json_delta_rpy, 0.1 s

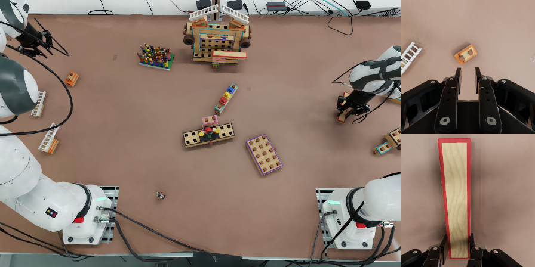R 399 -585 20, -24 9 -97, -38 -93 1, 31. L 583 708 210, 8 0 -100, 64 -77 5, 23. Camera -49 58 1044, 33 1 -95, 1 -100 -1

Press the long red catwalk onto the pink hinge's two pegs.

{"right": {"rotation": {"roll": 0.0, "pitch": 0.2, "yaw": 0.0}, "grip": 0.00}}
